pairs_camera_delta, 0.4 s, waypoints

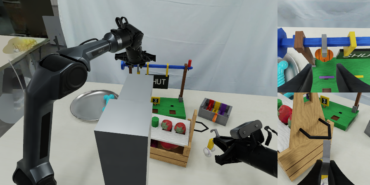R 250 150 539, -40 -7 91, 90 -24 37, 8. L -8 -122 761, 8 28 96, 99 6 -10, 30. Camera 566, 0 -83 -56

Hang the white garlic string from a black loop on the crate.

R: position x=-6 y=-1 z=-3 rotation rx=+1.0 ry=-1.7 rz=-0.3 grip=-8 | L: rotation rx=+0.0 ry=+0.0 rz=+0.0 grip=-1
